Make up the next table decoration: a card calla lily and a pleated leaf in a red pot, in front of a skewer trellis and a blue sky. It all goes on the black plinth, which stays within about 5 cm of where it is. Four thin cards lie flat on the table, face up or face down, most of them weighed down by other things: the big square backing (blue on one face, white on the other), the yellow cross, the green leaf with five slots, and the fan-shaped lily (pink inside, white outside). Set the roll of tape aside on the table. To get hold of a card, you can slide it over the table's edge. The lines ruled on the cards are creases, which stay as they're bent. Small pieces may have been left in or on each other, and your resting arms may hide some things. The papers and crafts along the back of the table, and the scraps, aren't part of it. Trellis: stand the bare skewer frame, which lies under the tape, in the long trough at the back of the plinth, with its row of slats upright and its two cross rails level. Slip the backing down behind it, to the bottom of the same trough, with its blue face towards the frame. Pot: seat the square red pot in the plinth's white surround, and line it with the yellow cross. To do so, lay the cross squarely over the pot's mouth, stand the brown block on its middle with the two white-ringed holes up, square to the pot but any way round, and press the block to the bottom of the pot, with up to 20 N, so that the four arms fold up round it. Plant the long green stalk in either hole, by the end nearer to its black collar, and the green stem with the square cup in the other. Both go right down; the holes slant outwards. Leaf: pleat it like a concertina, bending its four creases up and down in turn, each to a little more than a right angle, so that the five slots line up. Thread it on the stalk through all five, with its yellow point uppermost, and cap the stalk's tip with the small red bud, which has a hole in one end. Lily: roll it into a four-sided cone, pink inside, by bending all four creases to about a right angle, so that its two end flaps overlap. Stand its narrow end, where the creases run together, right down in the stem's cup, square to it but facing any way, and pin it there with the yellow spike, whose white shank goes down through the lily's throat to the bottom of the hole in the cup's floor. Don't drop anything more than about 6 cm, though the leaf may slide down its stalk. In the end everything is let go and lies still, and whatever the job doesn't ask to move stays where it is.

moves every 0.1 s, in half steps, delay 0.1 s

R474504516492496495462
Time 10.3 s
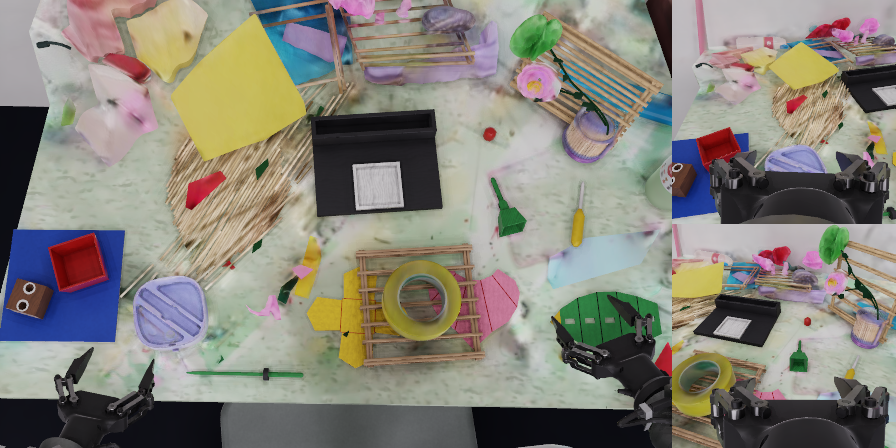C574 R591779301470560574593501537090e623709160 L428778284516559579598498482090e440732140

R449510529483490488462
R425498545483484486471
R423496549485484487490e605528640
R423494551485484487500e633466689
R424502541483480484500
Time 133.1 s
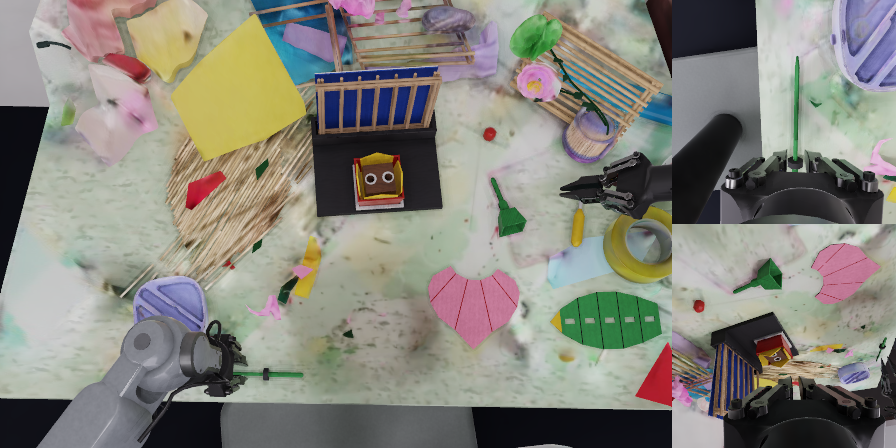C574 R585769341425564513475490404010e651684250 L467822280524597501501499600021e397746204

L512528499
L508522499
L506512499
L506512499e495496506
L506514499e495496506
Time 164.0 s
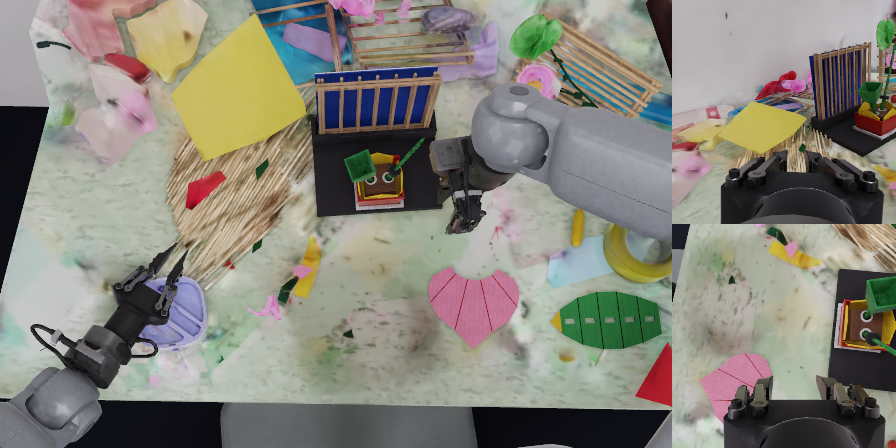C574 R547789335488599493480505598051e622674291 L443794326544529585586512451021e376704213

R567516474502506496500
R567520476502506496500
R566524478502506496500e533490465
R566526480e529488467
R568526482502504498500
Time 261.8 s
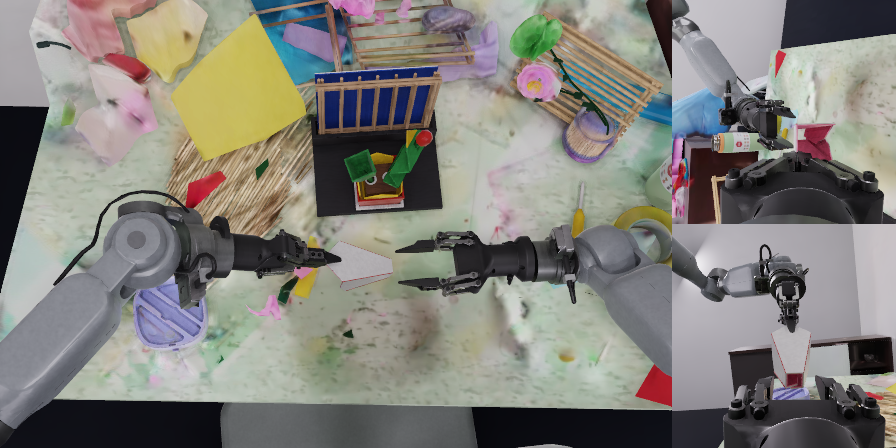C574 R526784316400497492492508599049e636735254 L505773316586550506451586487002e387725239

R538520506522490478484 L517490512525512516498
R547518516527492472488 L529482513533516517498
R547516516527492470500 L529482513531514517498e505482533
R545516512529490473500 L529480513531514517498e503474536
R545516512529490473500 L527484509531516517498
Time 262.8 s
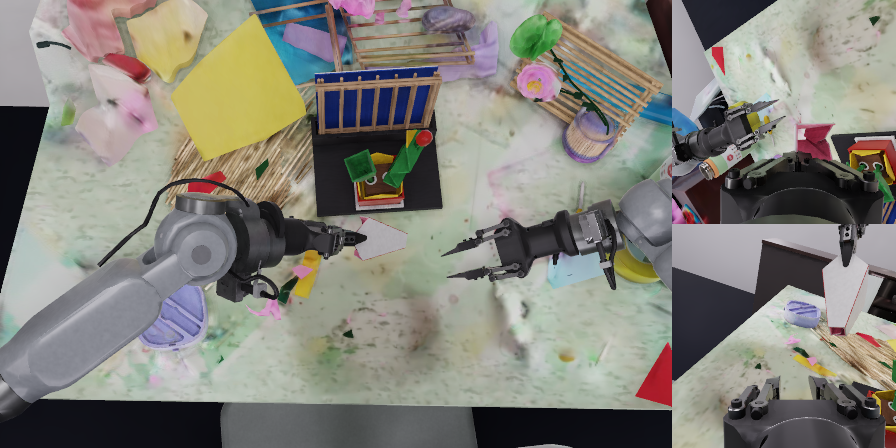C574 R546795320413547484469475592034e643720255 L515768324570568519431561538002e391719252

R543514512527490472500 L528486507530516519498
R543514512527490472500 L525486512530516519498
R545514512527490472500 L521490514528516521498e514458543
R543514512527490472500 L514492517522518522498e513442549
R543514512527490472500 L506494523520520524498
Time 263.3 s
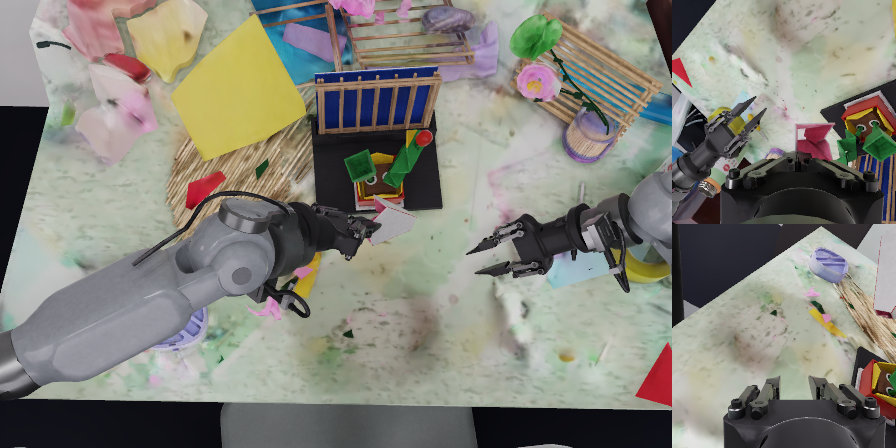C574 R559801323432573491452464580034e647712251 L520765328560574529429533562002e395711263

R541514510526490474500 L495500536516520526498
R543514510526490474500 L488502539512522525498e522436546
R544516506527490472500 L480502546512522527498e525392555
R544516504527490472500 L471506552511522533498
R542518502525488472500 L471506552509522533498
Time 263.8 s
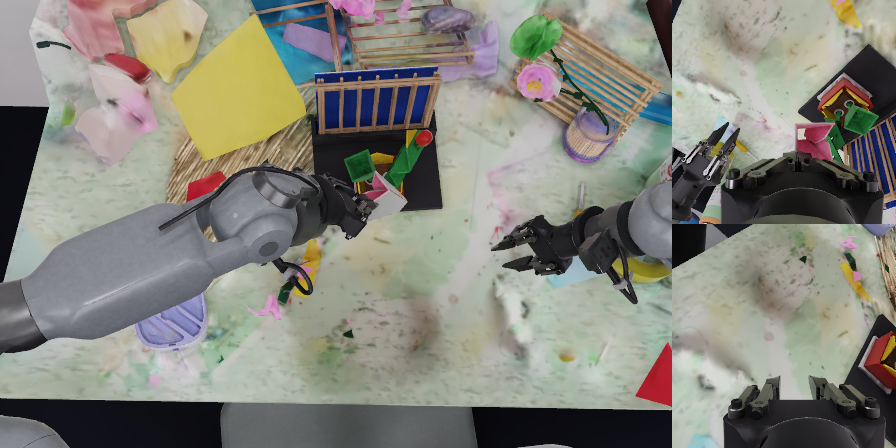C574 R570805326452588507435460565034e650706247 L517766337547584527439509578002e402693274

R544520502523488472500 L471506552507520531498e554382543
R540520504525490472500 L467506553509520533498e561390538
R540520504525490472500 L467506555511522533498
R538522498524488474500 L469506553509520533498
R540522500524490474500 L471506552507520531498e574424525
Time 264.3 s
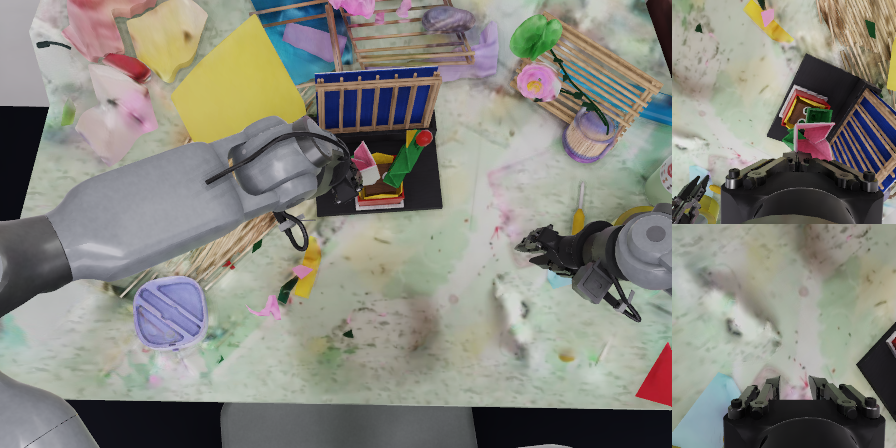C574 R580810328473593523421464550034e652701244 L511768347530592525454491588002e413672283

R542522498523490472500 L486522539506514521498e566448522
R540522500523488472500 L493542528505506513498
R538522500523488474500 L497536508501502508498
R538524498523490474500 L502514502e530474505
R538524498523490474500 Le530458501
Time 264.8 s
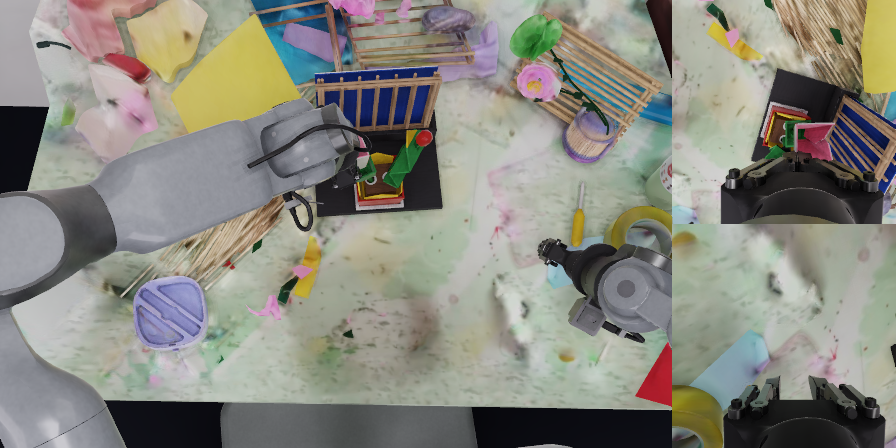C574 R592814331493590543410476535034e653699242 L509774353520594526463483591002e425663288

R537526495523488474500 L496498504
R533526495520490476500 L494498503
R527526492516492479500 Le522472498
R521522494514494483500 Le528464497
R513516495507496491500
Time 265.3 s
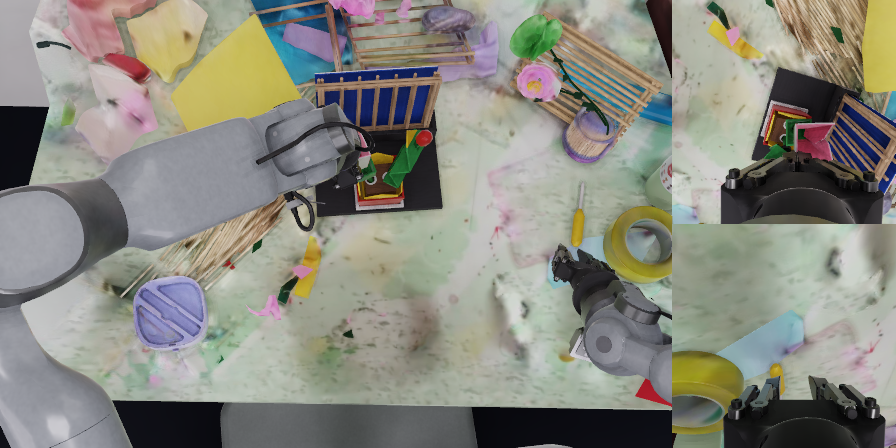C574 R601818333508579561403491524034e653701241 L509774353520594526463482591002e430657288

R509514495505498492500
R512508501507496491500
R510512497505496492500e497504510 Le522474498
R510510499505498494500 Le526472498
R510504505507498493500
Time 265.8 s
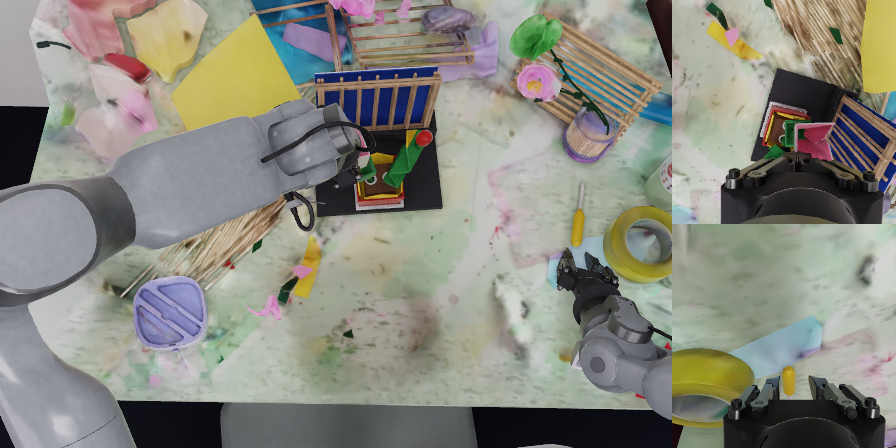C574 R605820332512575565402497521034e652703242 L509774354520594526463482591002e433654288

R508504505507498493500
R506510501507498495500
R506508499504498496500
R502508496
hold
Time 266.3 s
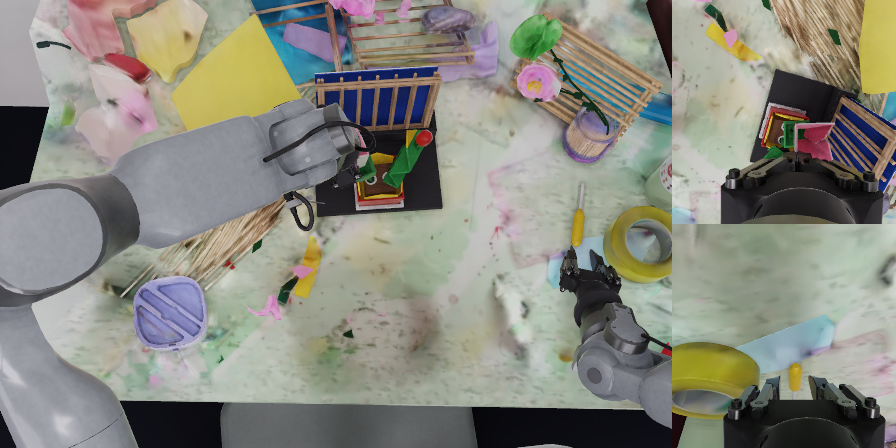C574 R607821333514571569402501519034e652705243 L509774354519594527463482591002e434653288

hold
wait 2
L506512501498500498498
L510524501
L510532501
L506528501
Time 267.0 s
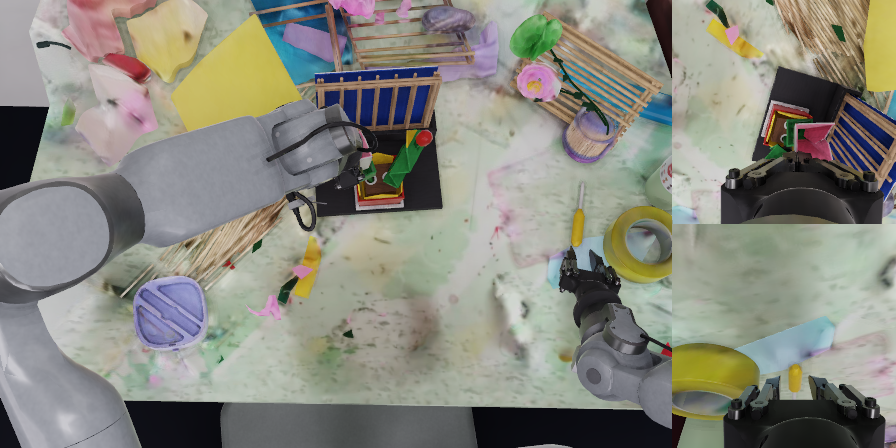C574 R606821333514571569402501519034e652705243 L510776354521594526464483592002e435654288

L504520502
L502516502
L504514502
L502516502
L502512502
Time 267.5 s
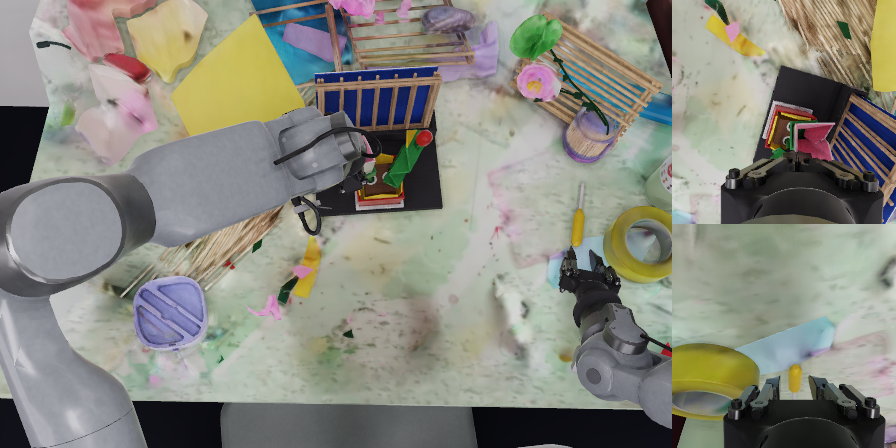C574 R606821333514571569402501519034e652705243 L512780354521594526464483592002e437657290

L500512502
L502512502
L502512502
L500506502
L500504502
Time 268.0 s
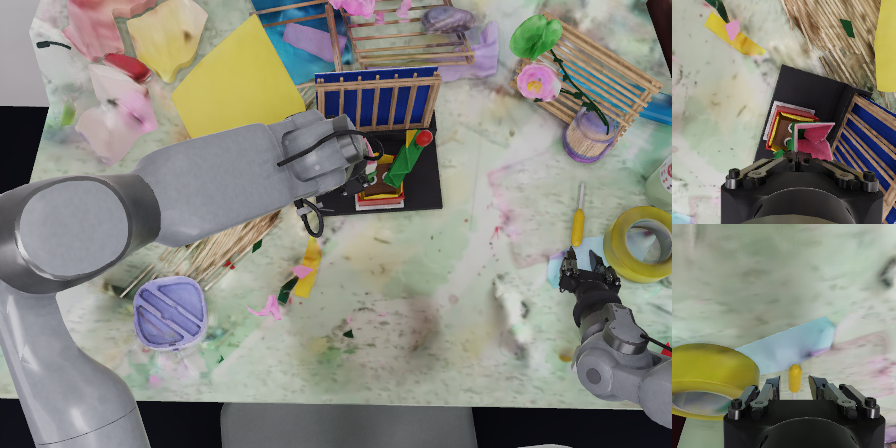C574 R606821333514571569402501519034e652705243 L512782354521594526463483592002e437658291

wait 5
L500502500498500500514
L500502500498500500510
L500502498500500500507
hold
hold
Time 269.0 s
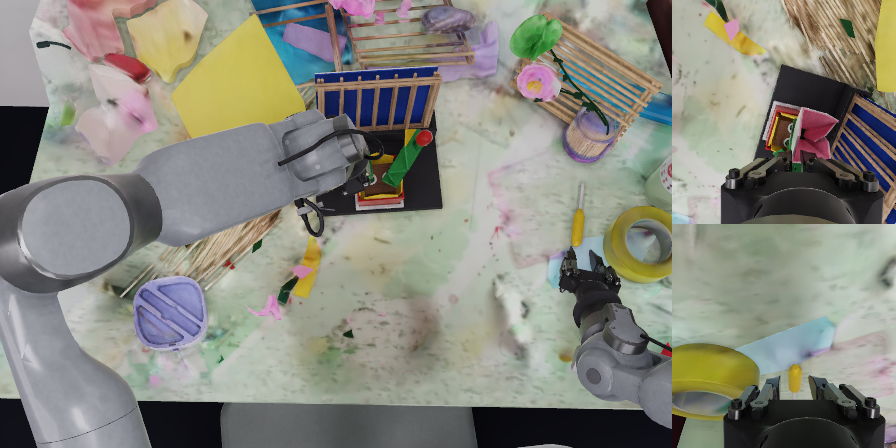C574 R606821333514571569402501519034e652705243 L512783354521595525463483592011e437658291

hold
L494478497
L489456491
L487432485
L488424479
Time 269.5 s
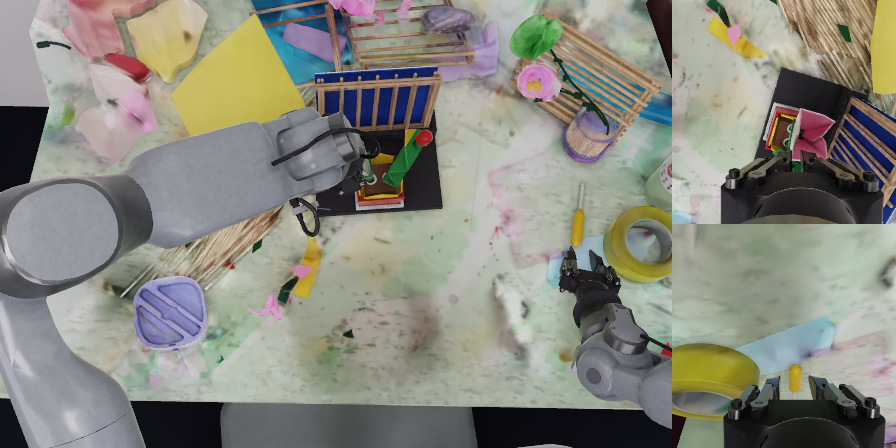C574 R606821333514571569402501519034e652705243 L510776352520595525463483591011e435655289

L495450487
L501482494
L503500494
hold
hold
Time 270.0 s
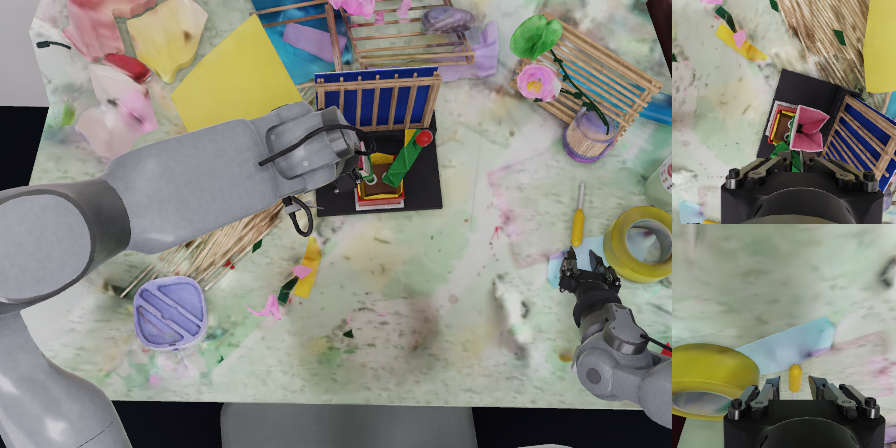C574 R606821333514571569402501519034e651705243 L509770350520594526463483591011e433650286

hold
R501510512
R502518522
R500516526
R498512524
R497506516
R497506514
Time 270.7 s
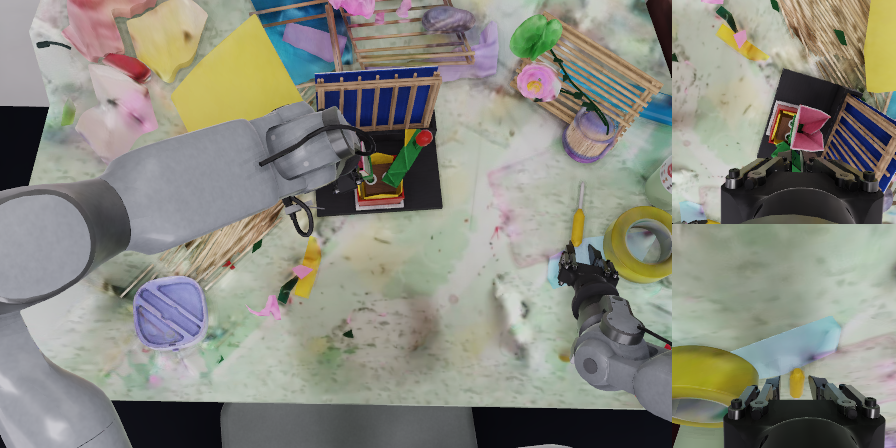C574 R607825336515571569402501519034e650709245 L509770350521594525463483592011e433650286

R497506514
R499506514
R499506514
R499506514
R499506512
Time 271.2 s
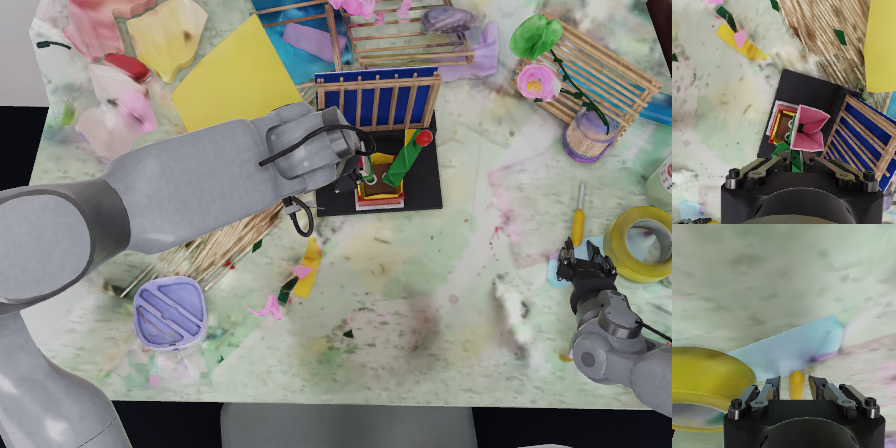C574 R608827339515571569402501519034e650711245 L509770350521594526463483591011e433650286

R497502508498498500473
R497500506498498500473
R497496508500500502481
R498498504502500502490
R498496504502500500490
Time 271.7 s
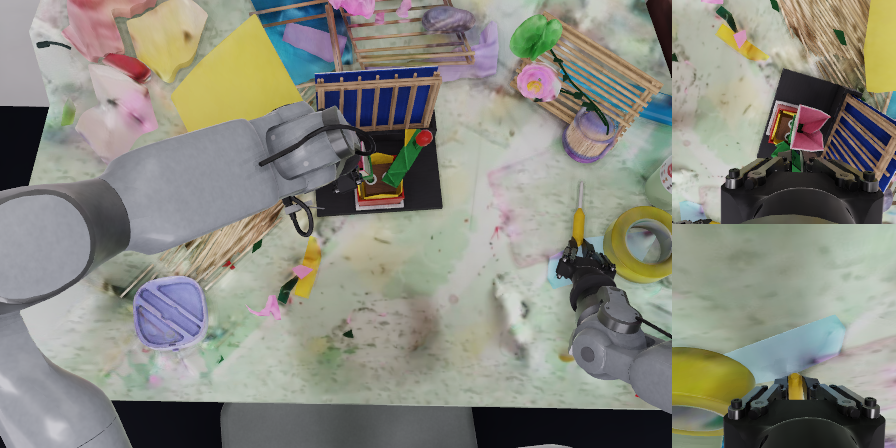C574 R608828340514571569402501519017e649711246 L509770350521594526463483591011e433650286

R500498502500500500490
hold
hold
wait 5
R496452500 L517474469508506497500
R492406501498502502490 L536448437516512496500
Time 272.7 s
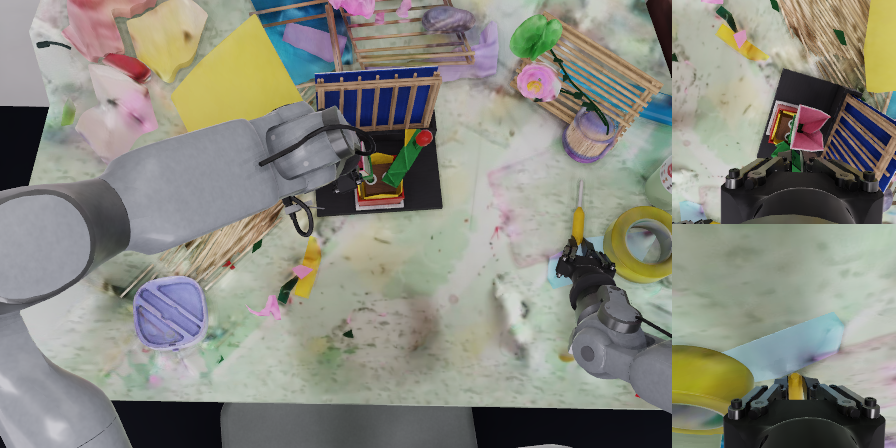C574 R607827340514571569402501519017e650710246 L509769350521594527463482591011e432649285

R479380510495506506490 L550436414519516494500
R469378513493510507490 L551440410519516494500
R464394515495510510490 L529466444511510495500e500462474
R468412515497508508490 L512492475e515472487
R475426510495508506490 L494506497
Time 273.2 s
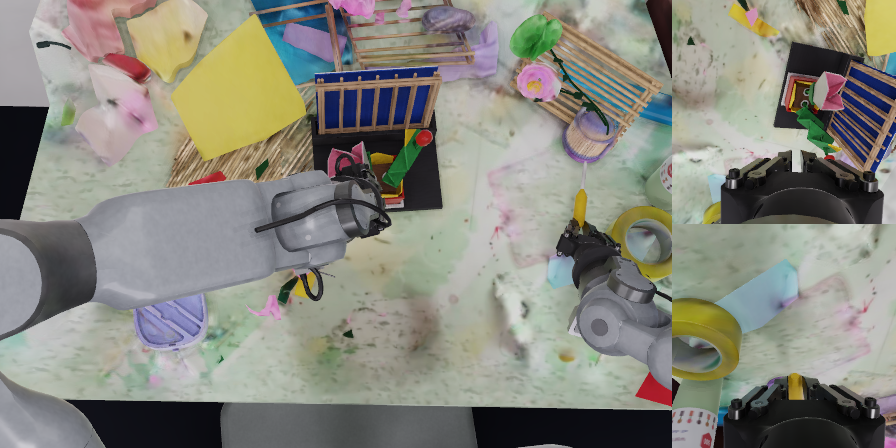C574 R600802341514577563403496526017e653699243 L519756335529588537471471591011e428641278

R479448508498504504490 L498506498
R477448512497504506490 L500504498
R473444506493508507490
R464426515495510508490
R473454512497504506490 Le512490497
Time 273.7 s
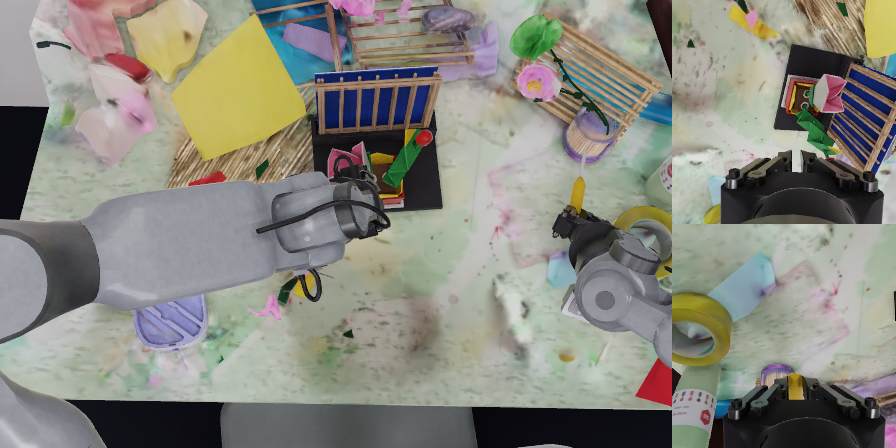C574 R594787342514581556406493534017e652699244 L518757335528589537471471591011e429639277

R465458513495506508490 Le512488497
R459456506489510511490
R446440519493510513490e484518545
R444446519493512513490e479520556
R438450520491514513490
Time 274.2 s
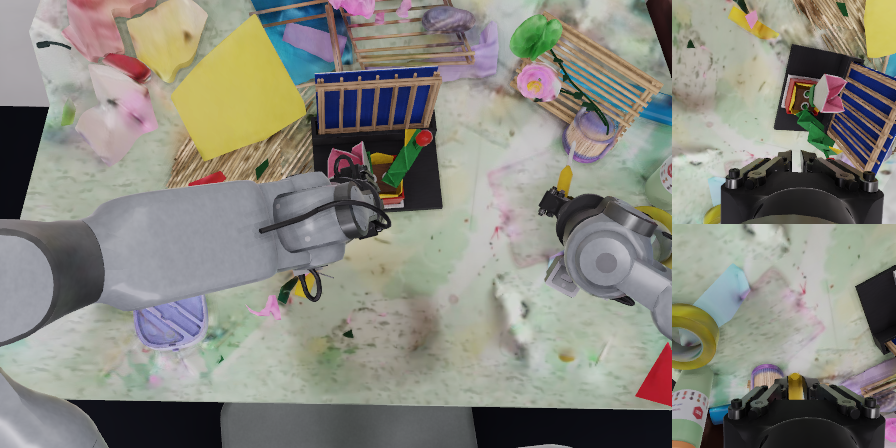C574 R586777343511586549410488541017e650702251 L518757335528589537471471591011e430638277

R438456520489514513490
R434458520489514515490
R430458520488516517490e463494575
R430462518488514517490e469458573
R438458520489514513490
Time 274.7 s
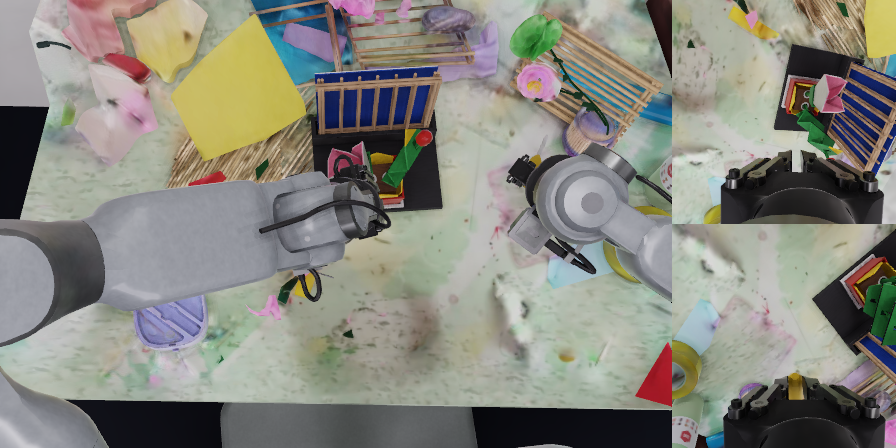C574 R570768345506593537419483555017e642705267 L518757335528589537471471591011e430638277

R440454523487516513490
R440458519487514513490
R442456521489516513490
R438460516487516513490
R440462517489514513490
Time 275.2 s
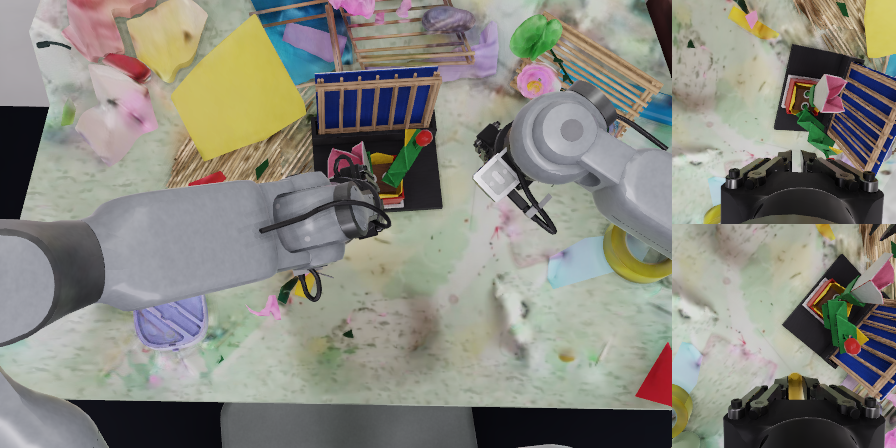C574 R555759348497597524430481569017e634693281 L518757335528589537471471591011e430638277

R438462516487516513490
R436464514485516513490e458456540
R440464517487514513490
R440462517489516513490
R436464514487516515490e459460530
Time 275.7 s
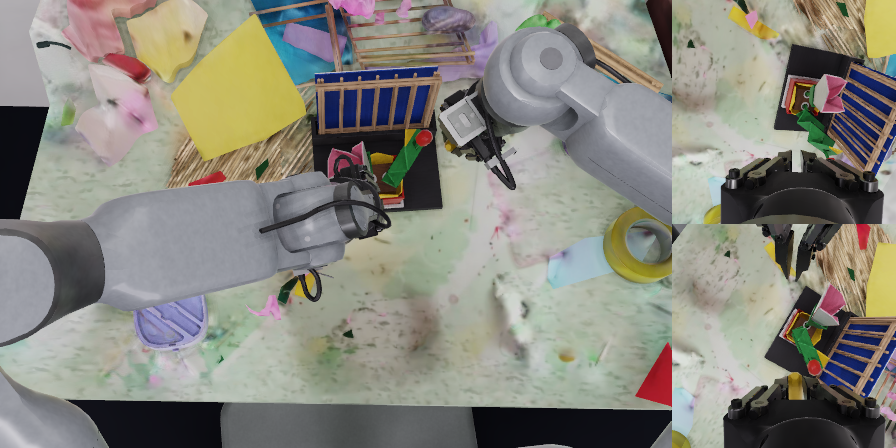C574 R540750352488598513444482581017e625684290 L518757335528589537471471591011e430638277

R437464512487514515490e459452526
R444462517487516511490
R438464516485518513490
R439468512487516513490
R435482512485516515490e462468519
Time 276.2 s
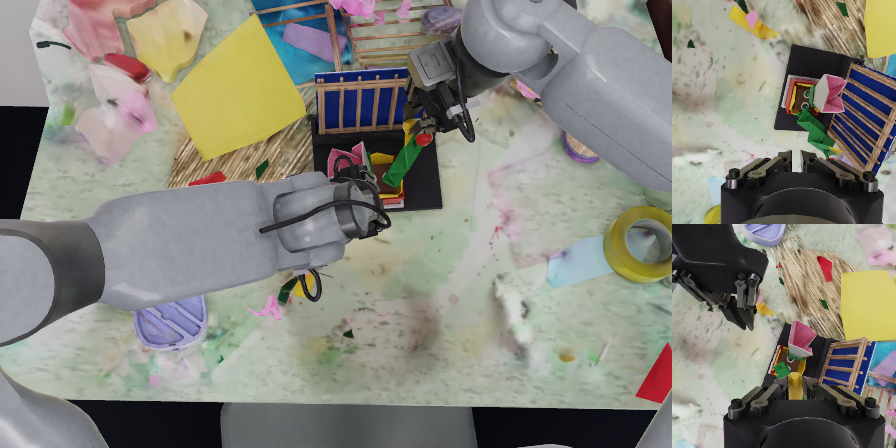C574 R524740355475597503460487591017e615678297 L518757335528589537471471591011e430638277

R427498509482518518490e460470518
R455502514489514509490
R459522510489510507490
R451542509487512511490
R449556505487514513490e472508516
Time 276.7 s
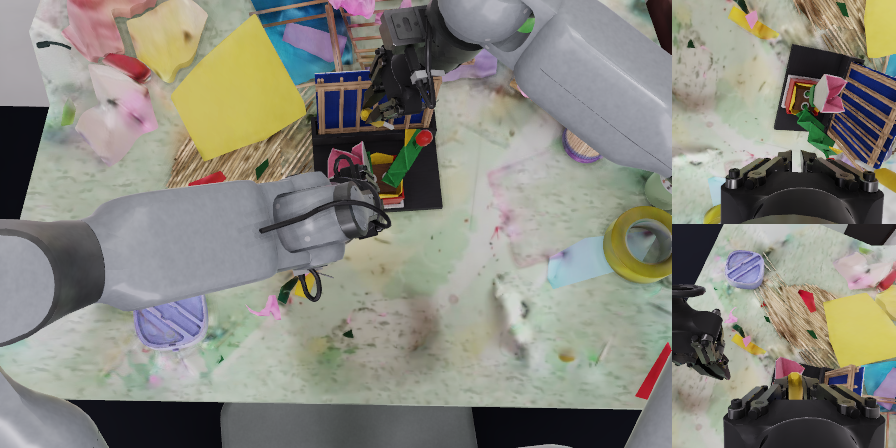C574 R510742358463593496473494596017e607676301 L518757335528589537471471591011e430638277

R453560504487512511490e475504512
R467558507489510505490
R469552505491508507490
R474546502491506505490
R484526501496504504490e487494505
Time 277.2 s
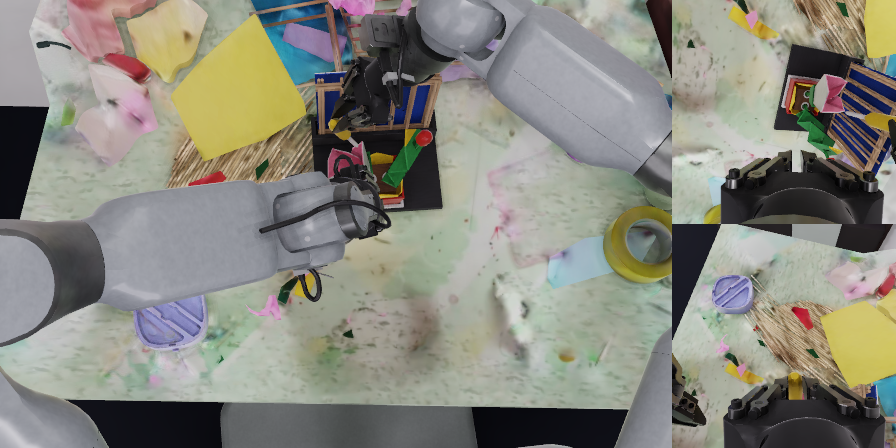C574 R501753359455589492482500598017e603680304 L518757335528589537471471591011e430638277

R492522499e492484501
R506524503
R506526501
R504522498
R504520498498500500490
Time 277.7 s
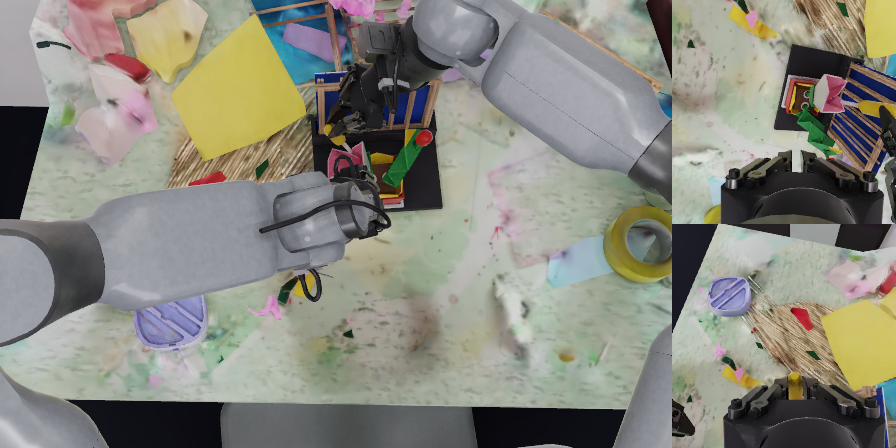C574 R500758359454588492483500598017e602680304 L518757335528589537471471591011e430638277

R504518500e496490502
R504518500e494486501
R506516503
R502512502
R502510500498502500490
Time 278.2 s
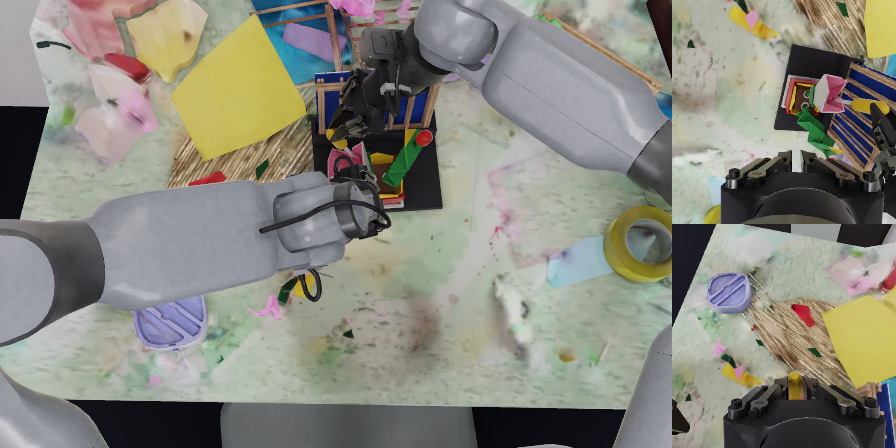C574 R501762360453588491483501599017e602679304 L518757335528589537471471591011e430638277

R500508498
R500506498e496492500
R500504500e496490500
hold
hold
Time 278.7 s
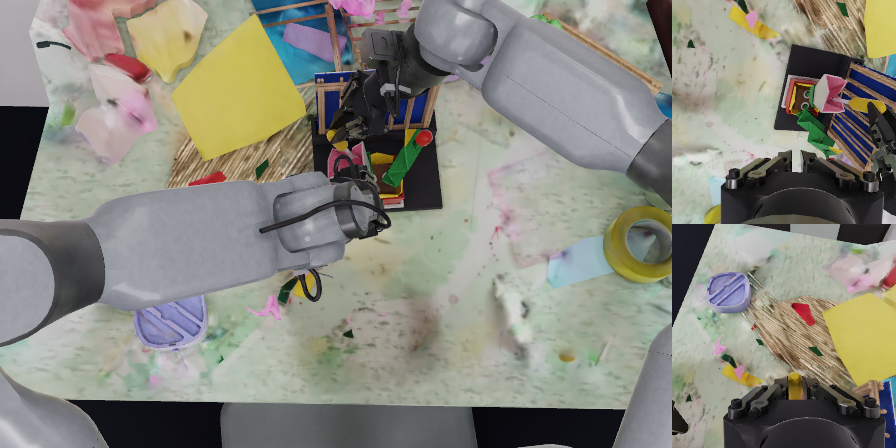C574 R501763360453588491484502599017e601678305 L518757335528589537471471591011e430638277

hold
hold
hold
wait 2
R506514501
R510528501
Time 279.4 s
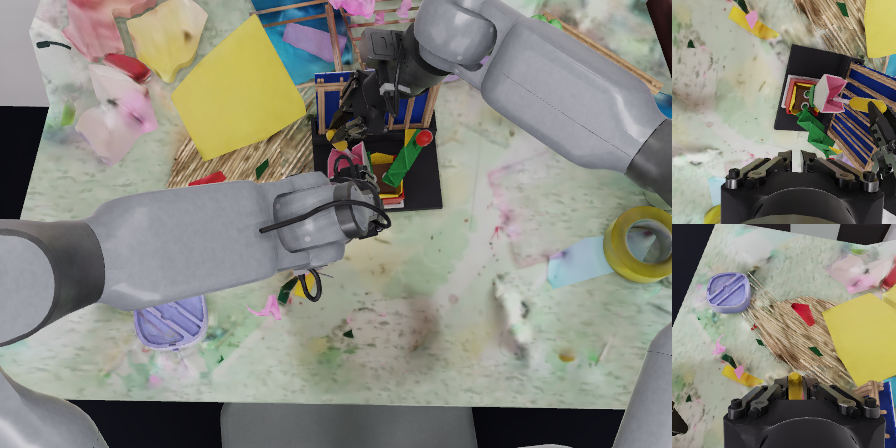C574 R500763360453588491484502599017e601678305 L518757335528589537471471591011e430638277

R514540499
R516544499
R516542501
R516540501e504504498
R514536501e504500498
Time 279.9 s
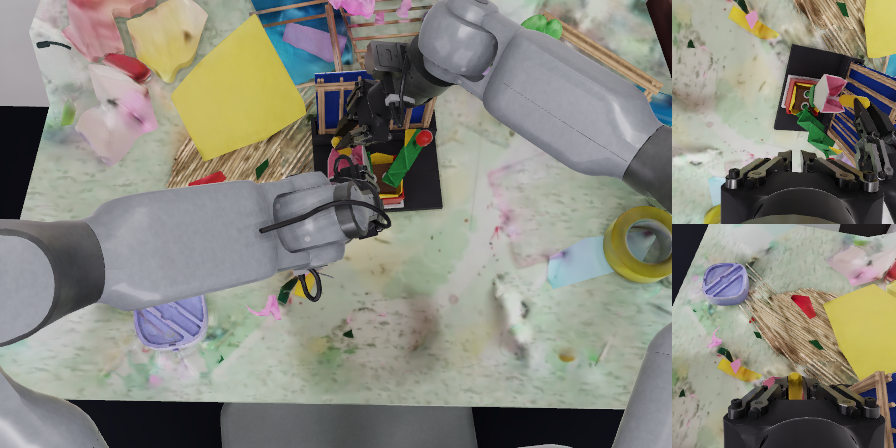C574 R503771360453588491483501599017e602681305 L518757335528589537471471591011e430638277

R514532499500502500490
R508526499
R511528495
R510524499
R510520501
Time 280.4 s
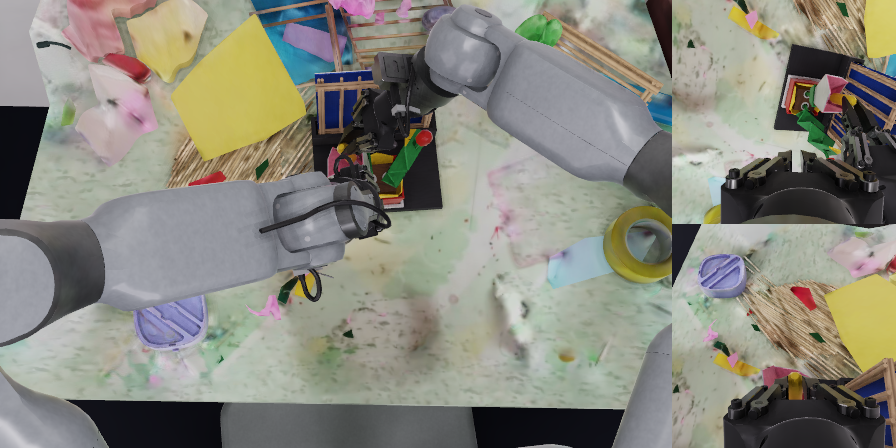C574 R505777360453588491484501599017e602683305 L518757335528589537471471591011e430638277

R510518501
R508518499e500496500
R508514499e498496500
R508512501
R504510502
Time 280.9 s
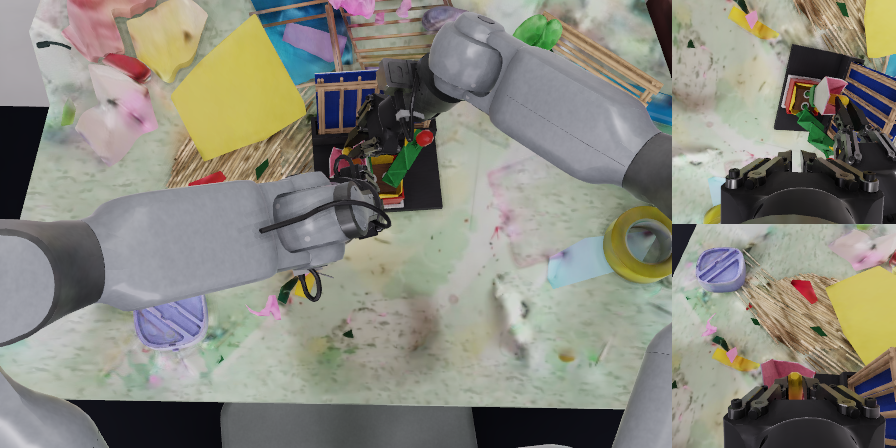C574 R506781360452588491484501599017e602684305 L518757335528589537471471591011e430638277

R504514500
R502512498
R502506498
R502504498
R502504498
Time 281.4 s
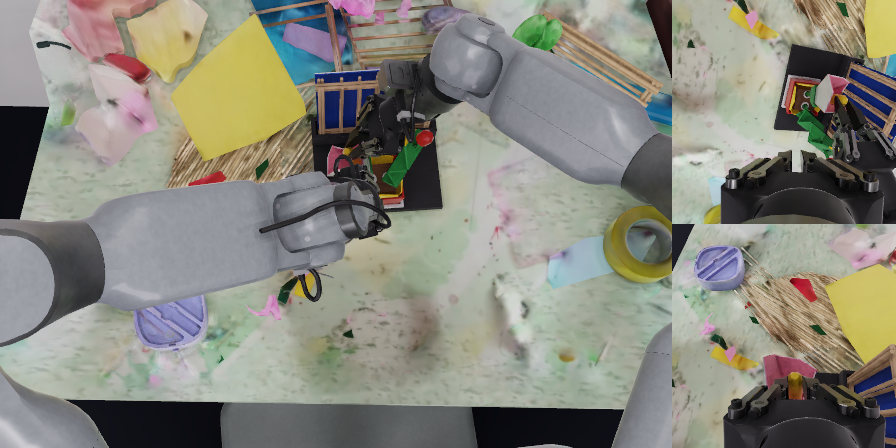C574 R507783361453588491484501599017e602684305 L518757335528589537471471591011e430638277

R502504498
R500504498
hold
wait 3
R500500500500500500514
R500500500500500500507
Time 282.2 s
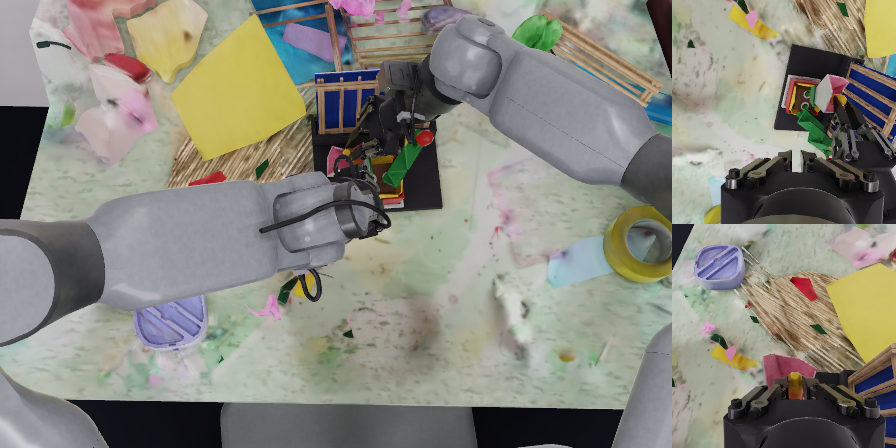C574 R507783360453588491484501599018e602684305 L518757335528589537471471591011e430638277

hold
hold
hold
hold
R510482501
R520462504
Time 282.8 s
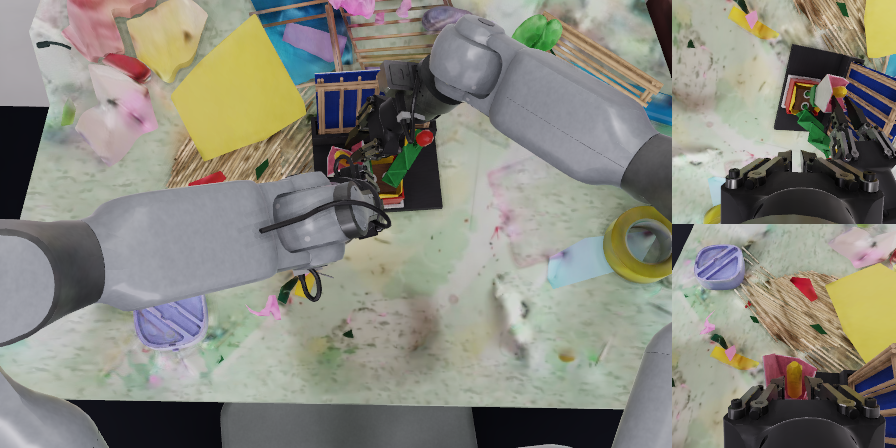C574 R507783360453588491484501599024e603684304 L518757335528589537471471591011e430638277

R533436509
R541420512
R545402512
R543390512
R527426511
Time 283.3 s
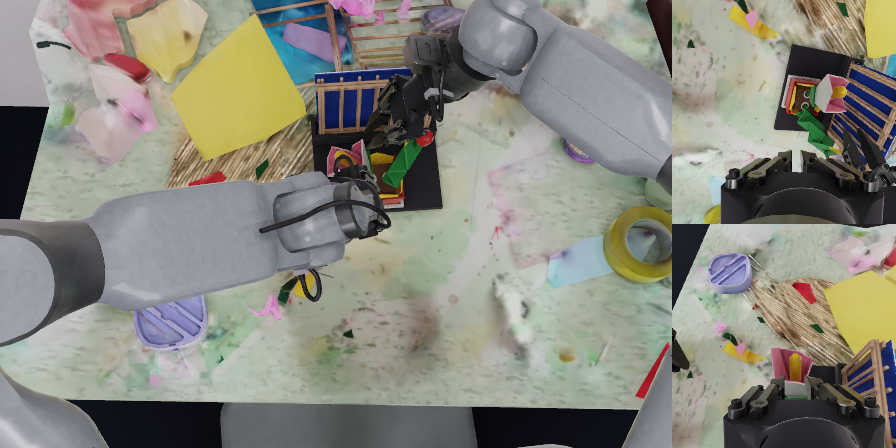C574 R516763361453588490484502599024e608676301 L518757335528589537471471591011e430638277

R509468509
R502498498
hold
hold
hold
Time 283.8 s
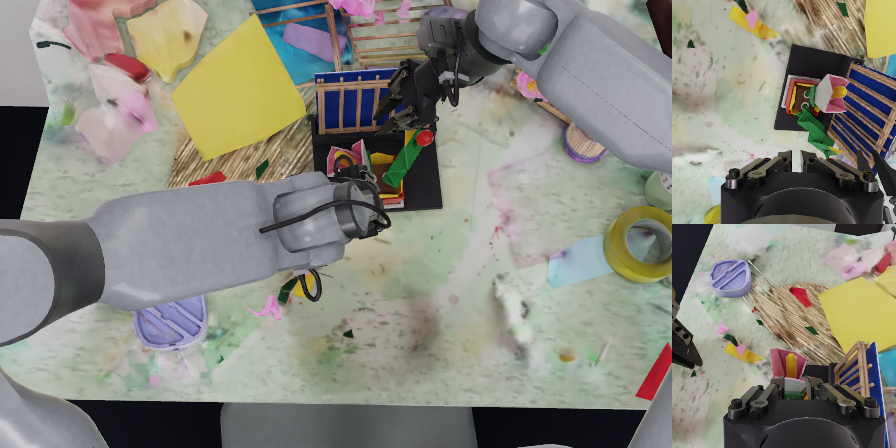C574 R517759362453588492484501599024e610673300 L518757335528589537471471591011e430638277

hold
hold
hold
hold
hold
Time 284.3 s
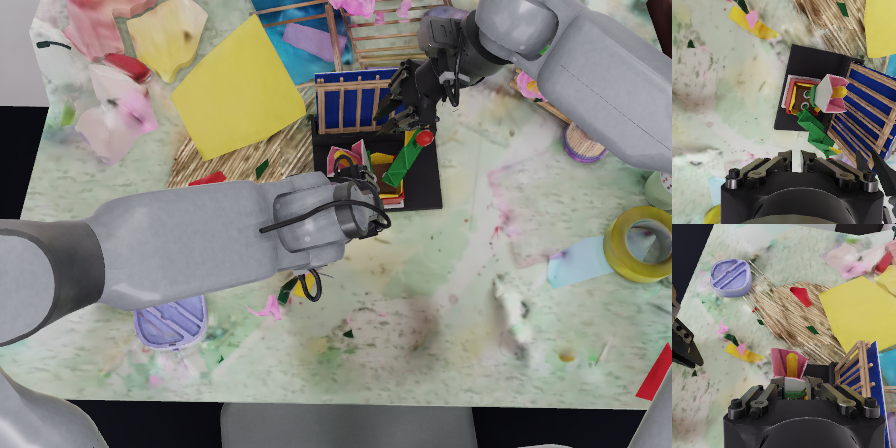C574 R517760362453588491484501599024e610673299 L518757335528589537471471591011e430638277

hold
hold
hold
hold
hold
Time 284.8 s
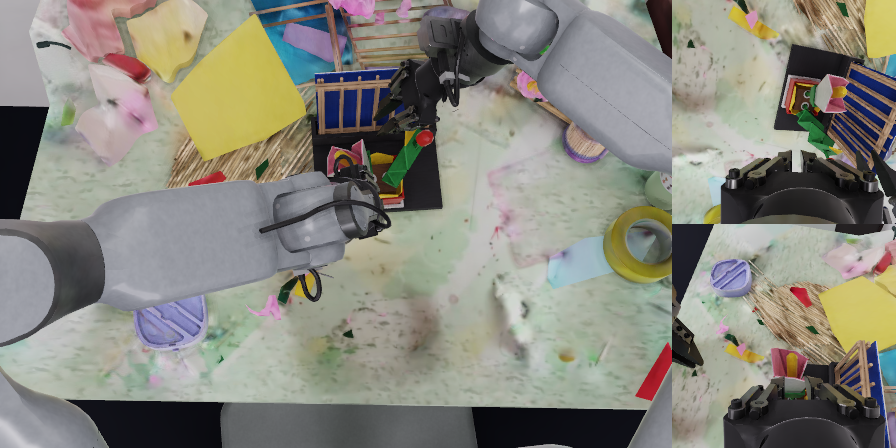C574 R517759362453588491484501599024e610673299 L518757335528589537471471591011e430638277

done
